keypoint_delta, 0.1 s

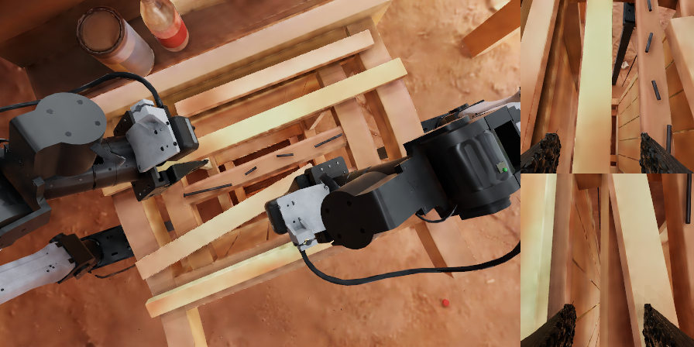R 42 511 -24, -58 79 -19, -35 -3 94, 45. L -107 486 64, 70 67 24, 38 -6 -93, 51. Camera 811, -2 100 5, 100 2 0

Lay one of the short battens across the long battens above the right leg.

R463485547474482502477478493 L504515512503496483506501494
